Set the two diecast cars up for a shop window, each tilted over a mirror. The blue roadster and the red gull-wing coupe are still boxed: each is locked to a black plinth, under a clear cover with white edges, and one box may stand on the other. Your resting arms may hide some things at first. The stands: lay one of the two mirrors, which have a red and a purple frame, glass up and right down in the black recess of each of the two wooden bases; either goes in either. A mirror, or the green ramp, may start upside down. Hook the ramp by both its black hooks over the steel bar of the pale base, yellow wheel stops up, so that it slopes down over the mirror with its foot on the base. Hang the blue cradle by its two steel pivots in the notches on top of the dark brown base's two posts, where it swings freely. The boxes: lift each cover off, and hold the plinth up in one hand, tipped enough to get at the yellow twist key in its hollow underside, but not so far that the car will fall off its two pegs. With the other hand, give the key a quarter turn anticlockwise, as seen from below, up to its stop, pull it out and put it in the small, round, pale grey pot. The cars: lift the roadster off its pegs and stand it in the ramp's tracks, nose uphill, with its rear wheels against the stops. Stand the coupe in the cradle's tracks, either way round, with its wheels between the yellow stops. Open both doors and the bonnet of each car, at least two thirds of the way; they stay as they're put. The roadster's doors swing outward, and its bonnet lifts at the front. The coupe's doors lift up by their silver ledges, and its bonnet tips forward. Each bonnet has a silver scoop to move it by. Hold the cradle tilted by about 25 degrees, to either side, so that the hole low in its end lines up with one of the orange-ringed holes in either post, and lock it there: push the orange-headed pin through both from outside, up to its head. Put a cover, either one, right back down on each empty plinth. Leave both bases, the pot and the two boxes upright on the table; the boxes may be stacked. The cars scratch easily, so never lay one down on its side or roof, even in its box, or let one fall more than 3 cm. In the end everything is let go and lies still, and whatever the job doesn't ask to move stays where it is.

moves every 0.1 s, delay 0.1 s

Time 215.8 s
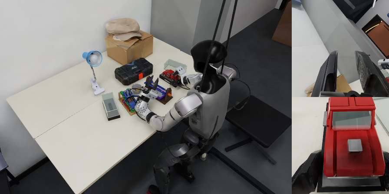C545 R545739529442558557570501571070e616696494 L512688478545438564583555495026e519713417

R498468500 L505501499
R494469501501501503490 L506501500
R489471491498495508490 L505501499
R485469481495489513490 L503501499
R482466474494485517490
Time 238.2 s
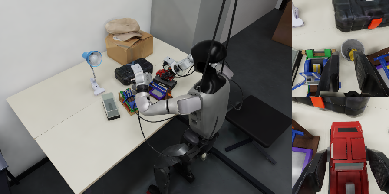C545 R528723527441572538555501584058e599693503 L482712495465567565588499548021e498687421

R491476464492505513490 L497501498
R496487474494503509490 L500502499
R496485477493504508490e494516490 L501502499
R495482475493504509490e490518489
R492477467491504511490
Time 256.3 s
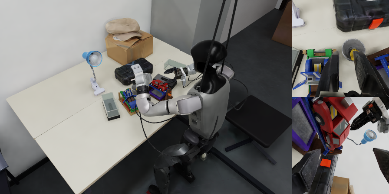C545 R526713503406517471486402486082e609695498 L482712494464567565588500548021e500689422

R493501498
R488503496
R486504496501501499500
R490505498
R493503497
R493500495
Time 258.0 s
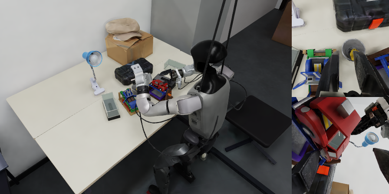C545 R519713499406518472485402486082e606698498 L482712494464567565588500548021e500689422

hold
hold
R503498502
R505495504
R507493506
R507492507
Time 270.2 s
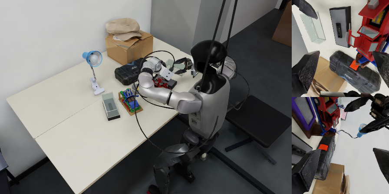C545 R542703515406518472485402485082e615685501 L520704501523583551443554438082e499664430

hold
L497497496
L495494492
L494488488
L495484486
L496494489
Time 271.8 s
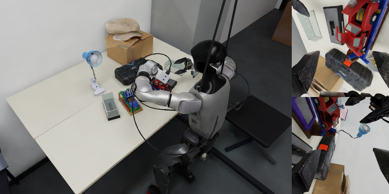C545 R542703515406518472485402485082e615685501 L515705495523583552444554437082e496665424

L500505498
L499505498
L499505499
L499503499
hold
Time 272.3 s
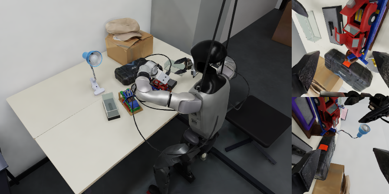C545 R542703515406518472485402485082e615685501 L515705495522583551444554437082e496665424

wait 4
L501506503
L502511506
L501513507
L499509507
L500507506
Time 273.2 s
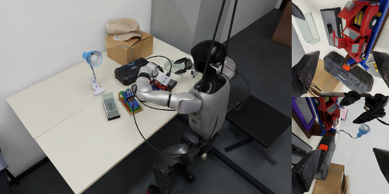C545 R542703515406518472485402485082e615685501 L516709496523583551443554438082e497667426

L502505506
L502505506
L502505506
L502504506
L502503505
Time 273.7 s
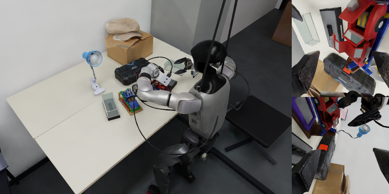C545 R542703515406518472485402485082e615685501 L518712499523583551443554438082e497668428

L501501504
L499501502
hold
hold
hold
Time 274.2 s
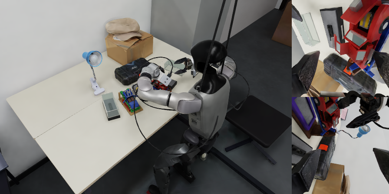C545 R542703515406518472485402485082e615685501 L518713499523583551443554437082e498668429

L500495500
L502491500
L502487500
L503484502
L503483503
L504484503
L506484505
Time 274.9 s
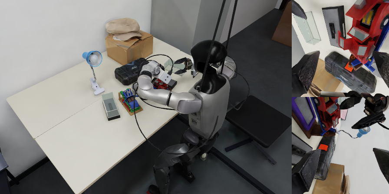C545 R542703515406518472485402485082e615685501 L518709500521584550443553437082e498666429

L507485507
L505489505
L503493503
L502496501
L501496501
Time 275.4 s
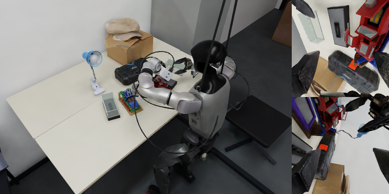C545 R542703515406518472485402485082e615685501 L520705501522584550443553437082e499665431

L501496501
L502496501
L501497501
L501498501
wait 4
R502502505493505500500 L498496495
R505505511487509501500 L495493491501500501500
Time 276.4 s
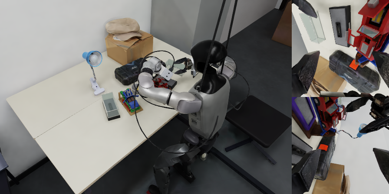C545 R542703515406518472485402486082e615685501 L520704501522583551444554437082e499664430

R506506515482512501500 L493486486
R506506516481513501500 L493482485
R506506515481513501500 L496487490
R506505515481513501500 L500495495
R506505516481513501500 L501500498
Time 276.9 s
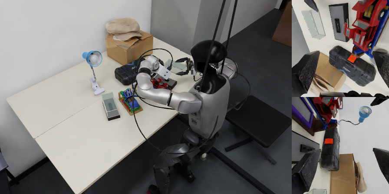C545 R544706520402512485486402514082e617687499 L516698497521583552444554437082e497662426

R507506516481513501500
R507506516481513501500
R507507515481513501500
R507507515481513501500
R506506514481513501500
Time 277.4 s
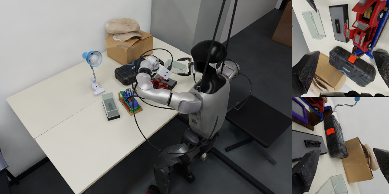C545 R548709527400509501492410544082e620688497 L517698497522583552443554438082e497662426

R506506515481513500500
R506506515481513500500
R507507515481512500500
R507508515481512501500
R507508515481513500500
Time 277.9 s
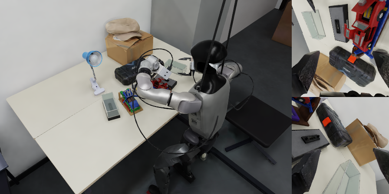C545 R550712534402511518504426568082e623688495 L517698497522583552443554438082e497662425

R507509514481513500500
R507509513481512500500
R507509513481512500500
R508509514481512500500
R508510513481512500500
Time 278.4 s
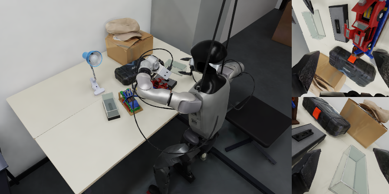C545 R553716540407518532519448583082e624686494 L517698497522583552443554438082e497662425

R508510513481512500500
R508509513481512499500
R507508514481512500500
R507508514481512500500
R507508513483512500500
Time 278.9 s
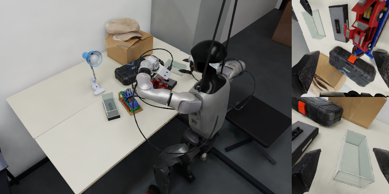C545 R557720546414529543536474590082e625684494 L517698497522583552443554438082e497662425

R505504512486510500500
R502500510489508501500
R499496508494504501500
R498495507496504501500
R499495508495504501500
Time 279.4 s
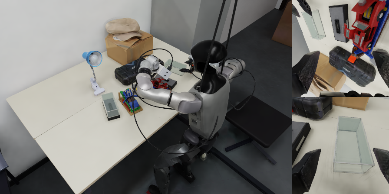C545 R560724550421539547548493587082e625682495 L517698497522583552443554438082e497662425

R500496510494505501500
R500496510493505501500
R500495509496504501500
R499495506
R498493505
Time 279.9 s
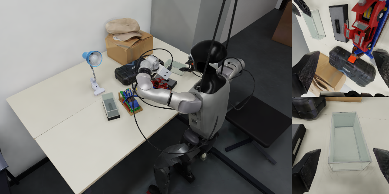C545 R561726552424544548555502584082e624682496 L517698497522583552443554438082e497662425

R497492505503500500500
R497492504503499500500
R496492504503499501500
R497493503
R499496502
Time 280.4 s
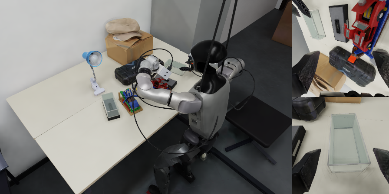C545 R561725553424543549555502583082e624682496 L517698497522583552443554438082e497662425

R499498501
hold
hold
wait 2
R496508503
R492514506
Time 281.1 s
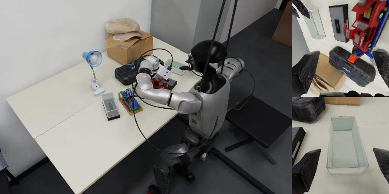C545 R560724553424542549555501584082e624682496 L517698497522583552443554438082e497662425

R492518507500499498500
R496519505499499497500
R499514502
R499511502
R498509502
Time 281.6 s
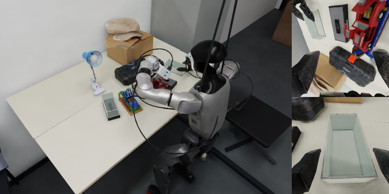C545 R557729556423542549554501584082e619688497 L517698497522583552443554438082e497662425

R496510502
R497510501500499499500
R496510501
R496509502
R497506501
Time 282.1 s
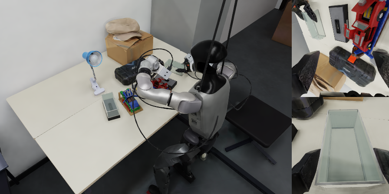C545 R555732557423542549554501584082e616690498 L517698497522583552443554438082e497662425

R500504500
R499502498
R499501498
R499502498
R498502498
R499501498
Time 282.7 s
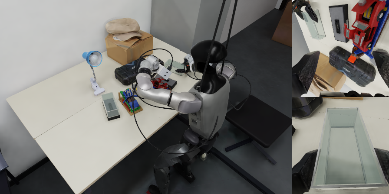C545 R555733558424542549554501584082e615691498 L517698497522583552443554438082e497662425

hold
hold
hold
hold
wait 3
R500500500500500500460
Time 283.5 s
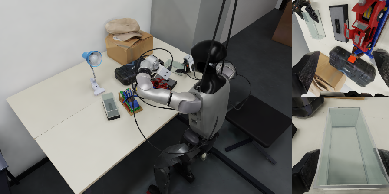C545 R555733557423542548553501585082e615691498 L517698497522583552443554438082e497662425

R500500501500500500460
R501500501500500500460
R501500501500500500460
R501500501500500500460
hold
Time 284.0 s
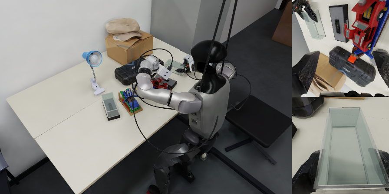C545 R555733557423542548553501585068e615691498 L517698497522583552443554438082e497662425

hold
hold
hold
R500488500
R499476501
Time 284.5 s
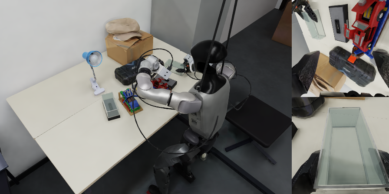C545 R555733557423543547553501585068e616691498 L517698497522583552443554438082e497662425

R497473499
R496476498
R490475483
R482469469
R474474459
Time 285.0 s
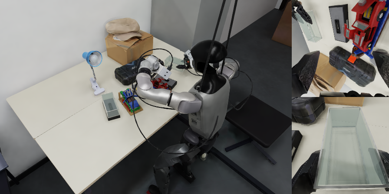C545 R554724555425545548554499584068e619685499 L517698497522583552443554438082e497662425

R472484458499499504490
R476492461499500503490
R485494476
R484495474
R483498471
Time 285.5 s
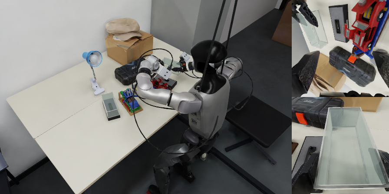C545 R545719541424544548553500585068e622682498 L517698497522583552443554438082e497662425

R478496462
R483495473
R484493478502499503490e495514498
R484494480502500503490e493516498
R483494477502499503490
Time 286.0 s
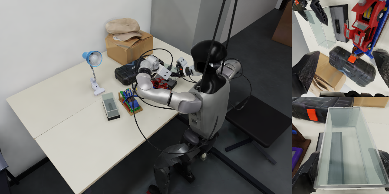C545 R539721529425545548554501584068e620686498 L517698497522583552443554438082e497662425

R486493482503500502490
R489494485502499502490
R492498490501498502490
R495501495501498503490
R495502497501499503490
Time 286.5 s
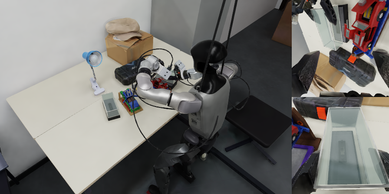C545 R536722523425545548554500584068e617691497 L517698497522583552443554438082e497662425

R496502499501500503490
R497504498
R497504498501499503490
R497502497501499503490
R498500497
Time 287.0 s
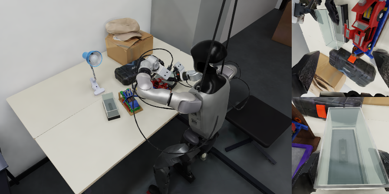C545 R535724523424544549554500584068e617693496 L517698497522583552443554438082e497662425

R499500497
R499499497
R499499496
R499498497
R499498497
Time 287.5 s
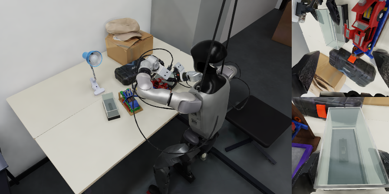C545 R535725523424543549554500584068e617693496 L517698497522583552443554438082e497662425

R499498498
hold
hold
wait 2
R500502500
R499504500
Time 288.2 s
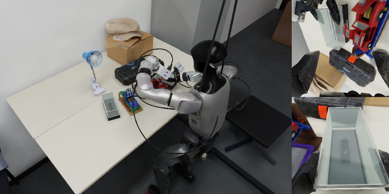C545 R535724522423542548553500585068e617693496 L517698497522583552443554438082e497662425

R500505500
R501507501
R501508500
R500508500
R501507500
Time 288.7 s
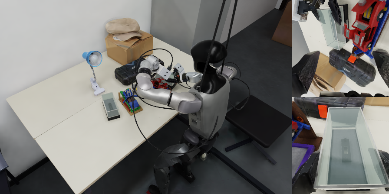C545 R534725522423542548554501584068e617695495 L517698497522583552443554438082e497662425

R501505501
R501503500
R501503500
R501502500
R501502500
R501502500
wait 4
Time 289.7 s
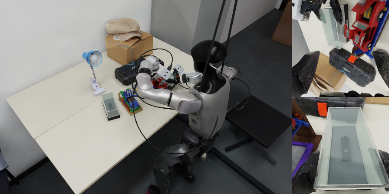C545 R534727522423542548554500584068e616695495 L517698497522583552443554438082e497662425

R500500500499500500516
R500500500499500500516
R500501500499500500513
hold
hold
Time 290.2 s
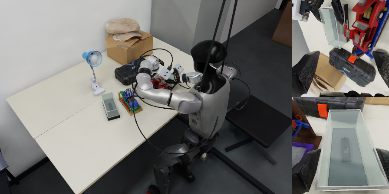C545 R534726523423541548554501584082e616695495 L517698497522583552443554438082e497662425

hold
hold
hold
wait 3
R504492497 L490500489
R509483494 L479500479
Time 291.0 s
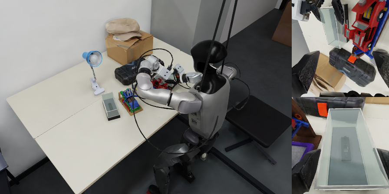C545 R534726523423542548553501585082e617694495 L516698496521583552443554438082e497662425

R512477490 L473500473
R508485492 L485499483
R509482495498497499500 L484499482
R513477498497495498500 L478500478
R516473497496494497500 L473500474
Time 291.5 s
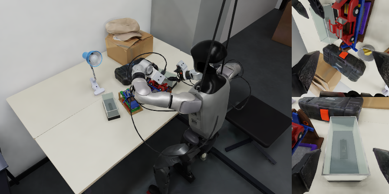C545 R539718521423543547552500585082e621687496 L507698486522583552443554437082e495662416

R509479495497496499500 L482500483
R509487497498495501500 L486500486
R511495499499494501500 L486500487
R513497502500494500500 L485500486
R509494503501495501500 L488501488
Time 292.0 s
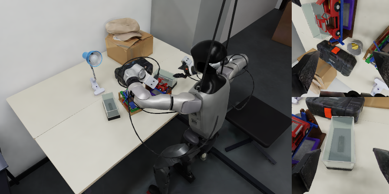C545 R546713520421548538545502589082e627673495 L498698478522583552443554438082e495662411

R507495503501496501500 L490501490
R506496503501497501500e504492496 L492501493
R506497504e503494496 L493500494
R506498504501498500500 L493501494
R505497504502497500500 L492501493
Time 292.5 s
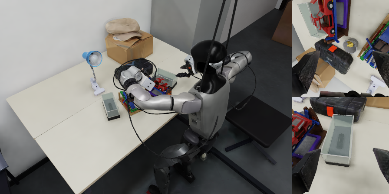C545 R549712520419548534540503592082e629668493 L495698475522583552443554438082e495662409

R506498504502497500500 L492501493
R504498503 L495500496
R502498504 L497501498
R500498503
R502501503
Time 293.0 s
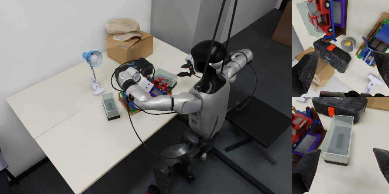C545 R550711520417547531536502593082e629665493 L493698473522583552443554438082e495662408

R502501502
R502501502
R501501502
R501501501
hold
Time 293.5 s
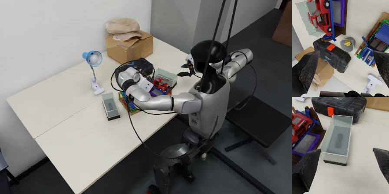C545 R550712521418547532537501593082e629665493 L492698473522583552443554438082e495662408

hold
hold
hold
hold
hold
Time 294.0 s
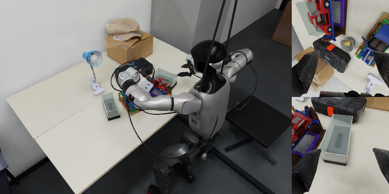C545 R550712521418547532537501593082e629665493 L492698473522583552443554438082e495662408

hold
hold
hold
hold
hold
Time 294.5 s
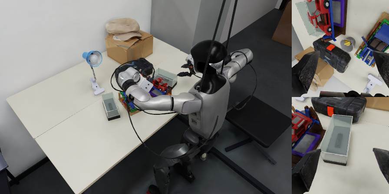C545 R550712521418547532537501593082e629665493 L492698473522583552443554438082e495662408

hold
hold
